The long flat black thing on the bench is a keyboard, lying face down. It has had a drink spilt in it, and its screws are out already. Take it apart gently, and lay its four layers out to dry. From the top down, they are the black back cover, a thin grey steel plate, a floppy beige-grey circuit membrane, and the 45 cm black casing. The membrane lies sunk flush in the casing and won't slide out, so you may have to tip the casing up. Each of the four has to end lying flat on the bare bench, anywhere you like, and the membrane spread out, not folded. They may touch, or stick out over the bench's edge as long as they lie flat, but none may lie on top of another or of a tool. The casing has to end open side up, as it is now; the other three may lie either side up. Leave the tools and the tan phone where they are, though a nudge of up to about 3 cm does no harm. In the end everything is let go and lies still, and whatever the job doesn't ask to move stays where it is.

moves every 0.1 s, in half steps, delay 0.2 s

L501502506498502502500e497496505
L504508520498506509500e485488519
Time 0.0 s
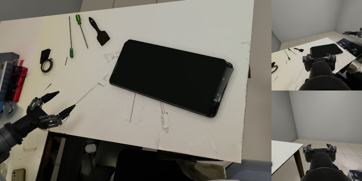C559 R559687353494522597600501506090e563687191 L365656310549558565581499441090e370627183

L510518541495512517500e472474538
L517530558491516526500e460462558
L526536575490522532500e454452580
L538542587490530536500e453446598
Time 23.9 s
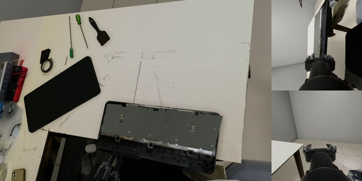C559 R559687353494522597600501506090e563687191 L385706270522541589497591459047e397606152

L533500482504504499500e491484506
L529504480502506498500
L537498481506508499500
L535500479504506499500
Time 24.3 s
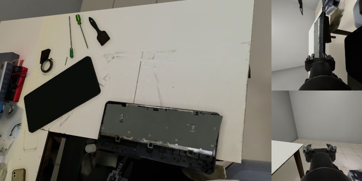C559 R559687353494522597600501506090e563687191 L394706264527537589495593463047e398605151

L518500489
L515498493504502499500
L519496492
L517500491504502499500
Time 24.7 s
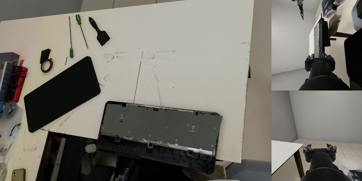C559 R559687353494522597600501506090e563687191 L400706261531535588494594465047e399604150

L515498493e496498503
L509500494e494496503
L509498494502502500500
L509496496
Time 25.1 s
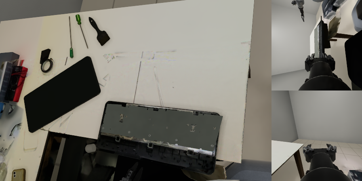C559 R559687353494522597600501506090e563687191 L403706259533533589494594467047e400605150

L509500496502502500500
L509498496
L504498497
hold
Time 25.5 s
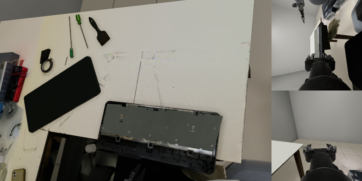C559 R559687353494522597600501506090e563687191 L406706258534532588494595468047e399604150

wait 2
L500520502508500499500
L500544502514500497500
L499558504514500497500
L499554506514500497500
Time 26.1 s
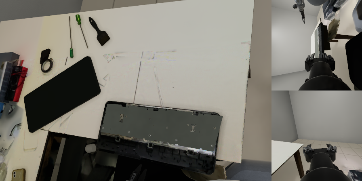C559 R559687353494522597600501506090e563687191 L406708258535528589494596472047e399608150

L500536524510500498500
L504520542
L508506553
L512498555
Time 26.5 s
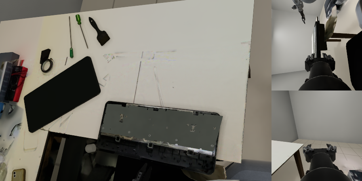C559 R559687353494522597600501506090e563687191 L407717261535521591496598480047e399622153

L509494537
L505494515502500500460e489502508
L499498504500500500460e491498506
L502500502500500498464
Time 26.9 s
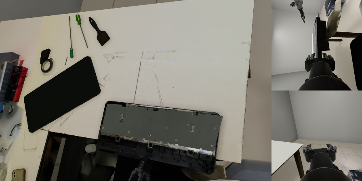C559 R559687353494522597600501506090e563687191 L408718269535520591496598480041e398626155

L500500500500500500476
L500500500500500500476
L500500500500500500476
L501482506
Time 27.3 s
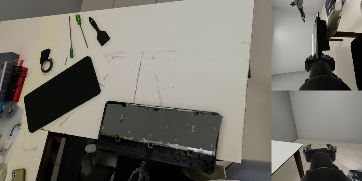C559 R559687353494522597600501506090e563687191 L408717269535520591496598480024e397625155

L502464510
L503448514
L503444518
L503462514504500499478
L501482508504500499479
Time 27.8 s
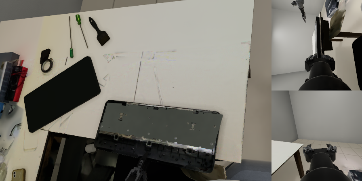C559 R559687353494522597600501506090e563687191 L408712270535521591496598479022e397621154

L501492504502500500480e492494503
L501492504502500500480e492494503
L501492504
L500492502
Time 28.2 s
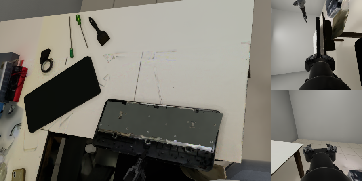C559 R559687353494522597600501506090e563687191 L409709271535521591496598479020e397619154

L500494502
hold
hold
hold
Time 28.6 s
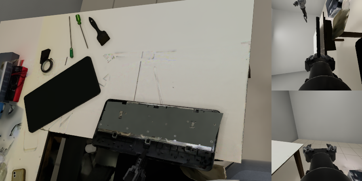C559 R559687353494522597600501506090e563687191 L409708271535520591496598480020e396619154

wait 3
L505500528
L510500557
L515498570
L515498568500500500490
L515498568
L517498568
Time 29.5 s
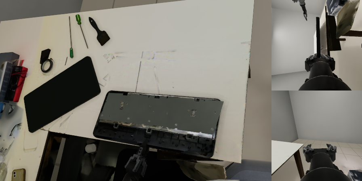C559 R559687353494522597600501506090e563687191 L411708282535520591496598480020e394624156

L517498568500500500490
L517498568e477530531
L517498568e476530533
L518498566498500500490
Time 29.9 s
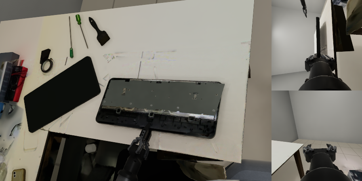C559 R559687353494522597600501506090e563687191 L413708294534520592496598480020e392630160

L516498566
L517498568
L515500568
L515500568
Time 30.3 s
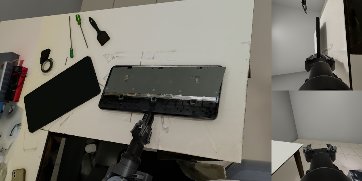C559 R559687353494522597600501506090e563687191 L416707308534521592496598479019e389637167

L512500567
L512500567
L511496561498498500490
L510492555494498501490e481518540
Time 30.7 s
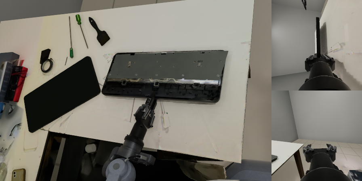C559 R559687353494522597600501506090e563687191 L419707323534521592496598479020e386646176

L510484541488500502490e474498533
L507478529485502505490
L506474519483502505490
L503474518481500506490
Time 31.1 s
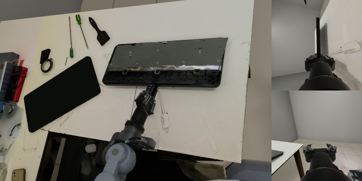C559 R559687353494522597600501506090e563687191 L421705333532527591496596472020e382649183

L503474516481500506490
L503474514481502506490
L502474510481502506490
L501474506481502506490
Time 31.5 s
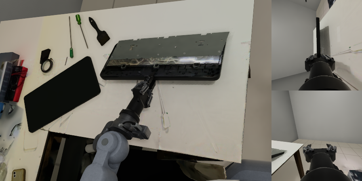C559 R559687353494522597600501506090e563687191 L421699337532541586493591459020e377646187

L498474488481500506490
L493474473479500506490
L490478459480502504490
L490480455483502505490
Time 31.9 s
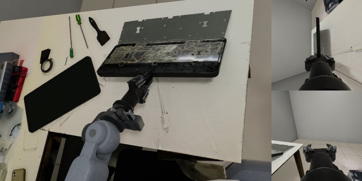C559 R559687353494522597600501506090e563687191 L421694337530554579491584446020e373641191

L486488446489500504490
L485494438494500503490
L483496432494498501490e528466432
L483496432494498503490e530462433
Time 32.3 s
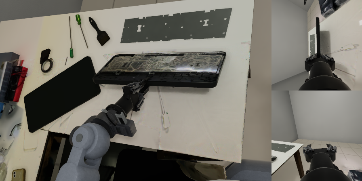C559 R559687353494522597600501506090e563687191 L420690326530562572489578438020e373636185

L483498432494500503490
L483498432
L481498430496500503490
L481498430494500503490
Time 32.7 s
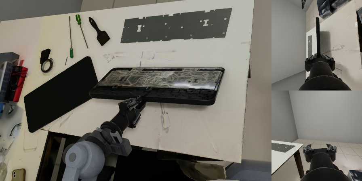C559 R559687353494522597600501506090e563687191 L417689313530565570488576436020e380629171

L487498460
L490498465496498501490
L488498459496500501490
L488500459496500501490
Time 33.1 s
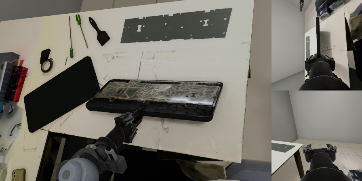C559 R559687353494522597600501506090e563687191 L415689303529566569488574434020e388623161

L491492471487498504490
L492484479479498506490
L495476497471502507490
L496472513465502508490e397474592
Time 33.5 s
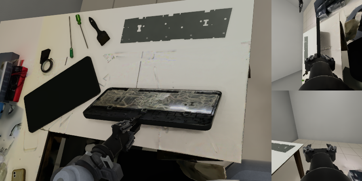C559 R559687353494522597600501506090e563687191 L414687296528570566489571430020e392618157

L496482511479504508490e433482565
L494496503495502505490
L491502498
L491502498
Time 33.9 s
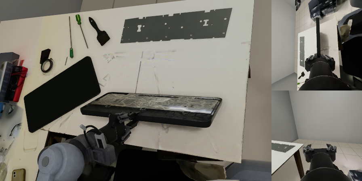C559 R559687353494522597600501506090e563687191 L415682297526582551485556418020e377614169

L491502498
L493502497
L493502497
L494502499
L496502499
L496502499
L498502498
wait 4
L502492520484500503490
L505482540469500506490
L508476555467504508490
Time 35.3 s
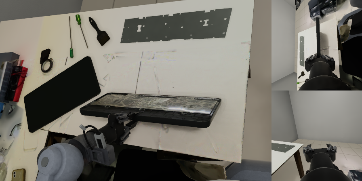C559 R559687353494522597600501506090e563687191 L414682297525584549485553417020e375613173

L510480557467502508490
L510484557467502506490
L510488557465502507490
L510494557467500506490
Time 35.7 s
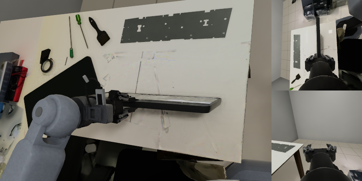C559 R559687353494522597600501506090e563687191 L416678306520594526483530406020e359609206

L509498549470500505490
L507502535478500504490
L505504528482500503490
L506506523484500501490
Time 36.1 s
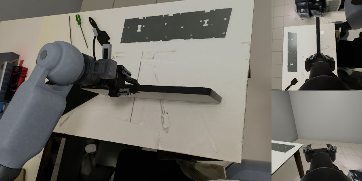C559 R559687353494522597600501506090e563687191 L417676317516599504482507402020e356603237

L506506519486500501490
L504508511488500502490
L503508508490500502490
L503508506490500502490
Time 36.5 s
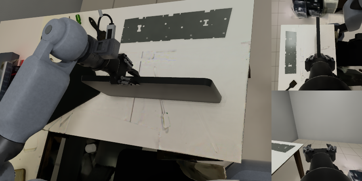C559 R559687353494522597600501506090e563687191 L418676322515599494482497402020e359600250

L503508506490500502490
L503508504492500501490
L503508504492502501490
L503508504490502500490
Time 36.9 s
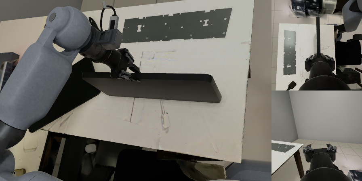C559 R559687353494522597600501506090e563687191 L419676324513599489482492402020e361597256

L502508500494500501490
L501508496
L501508494
L501508494
